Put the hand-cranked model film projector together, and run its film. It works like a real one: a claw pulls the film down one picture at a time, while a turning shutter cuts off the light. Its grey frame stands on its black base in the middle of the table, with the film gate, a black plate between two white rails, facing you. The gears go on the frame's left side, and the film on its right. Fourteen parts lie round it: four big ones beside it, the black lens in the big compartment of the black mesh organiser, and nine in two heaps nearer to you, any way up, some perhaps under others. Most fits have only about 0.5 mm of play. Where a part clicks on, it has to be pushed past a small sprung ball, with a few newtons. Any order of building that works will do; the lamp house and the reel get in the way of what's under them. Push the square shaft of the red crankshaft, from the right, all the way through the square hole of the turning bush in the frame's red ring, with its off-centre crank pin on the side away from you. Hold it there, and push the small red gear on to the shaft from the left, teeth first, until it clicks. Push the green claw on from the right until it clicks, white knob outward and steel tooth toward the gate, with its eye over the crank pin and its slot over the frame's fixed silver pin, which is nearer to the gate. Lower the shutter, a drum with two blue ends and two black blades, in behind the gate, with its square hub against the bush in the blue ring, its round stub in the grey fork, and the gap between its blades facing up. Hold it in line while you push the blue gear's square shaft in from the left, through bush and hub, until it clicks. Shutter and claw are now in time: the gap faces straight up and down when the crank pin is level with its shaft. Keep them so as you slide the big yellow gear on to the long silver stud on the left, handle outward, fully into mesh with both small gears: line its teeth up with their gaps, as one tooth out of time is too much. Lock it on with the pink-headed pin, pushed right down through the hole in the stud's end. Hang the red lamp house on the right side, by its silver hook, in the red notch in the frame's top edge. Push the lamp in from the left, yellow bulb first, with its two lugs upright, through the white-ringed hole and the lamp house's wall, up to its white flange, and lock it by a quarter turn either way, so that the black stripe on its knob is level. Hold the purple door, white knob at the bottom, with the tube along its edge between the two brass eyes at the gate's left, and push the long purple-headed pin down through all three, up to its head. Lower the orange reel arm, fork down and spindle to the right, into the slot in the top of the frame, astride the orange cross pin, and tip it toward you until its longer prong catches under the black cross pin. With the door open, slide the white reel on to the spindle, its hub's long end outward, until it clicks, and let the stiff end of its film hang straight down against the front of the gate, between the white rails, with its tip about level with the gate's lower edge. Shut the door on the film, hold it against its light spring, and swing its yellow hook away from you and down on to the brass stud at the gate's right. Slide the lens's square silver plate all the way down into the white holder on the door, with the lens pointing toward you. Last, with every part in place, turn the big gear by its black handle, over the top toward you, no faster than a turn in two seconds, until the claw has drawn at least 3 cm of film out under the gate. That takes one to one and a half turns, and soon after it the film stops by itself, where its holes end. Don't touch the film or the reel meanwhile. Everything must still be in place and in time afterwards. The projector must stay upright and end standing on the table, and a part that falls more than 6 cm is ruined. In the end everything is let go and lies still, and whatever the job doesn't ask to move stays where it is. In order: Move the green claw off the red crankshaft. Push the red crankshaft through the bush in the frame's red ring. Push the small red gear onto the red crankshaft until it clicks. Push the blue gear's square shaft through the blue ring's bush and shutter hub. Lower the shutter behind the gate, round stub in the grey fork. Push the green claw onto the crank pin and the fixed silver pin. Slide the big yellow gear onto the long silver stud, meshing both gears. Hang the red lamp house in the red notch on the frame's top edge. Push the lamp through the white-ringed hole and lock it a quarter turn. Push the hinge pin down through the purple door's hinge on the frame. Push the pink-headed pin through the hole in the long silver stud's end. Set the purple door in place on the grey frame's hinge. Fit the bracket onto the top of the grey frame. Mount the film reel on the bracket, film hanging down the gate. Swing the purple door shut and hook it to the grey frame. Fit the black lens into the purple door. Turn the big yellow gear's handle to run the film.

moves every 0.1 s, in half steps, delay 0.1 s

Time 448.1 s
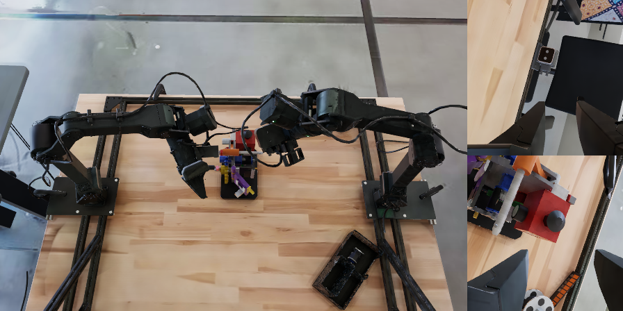C566 R522689348460585534464451580039 L482706309539549422525413457017

R524482506506492484500
R524482506506492484500
R523482505508492483500
R516490504505494488500
